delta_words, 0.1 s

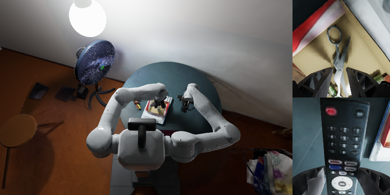R 327 1149 601, 7 97 25, -96 0 28, 47. L 119 1265 608, 0 100 0, -84 0 -54, 22. Camera 1305, 2 88 48, 100 -2 0

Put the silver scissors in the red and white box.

R right 0 close 46 L right 1 up 3 tipaway 0 open 1
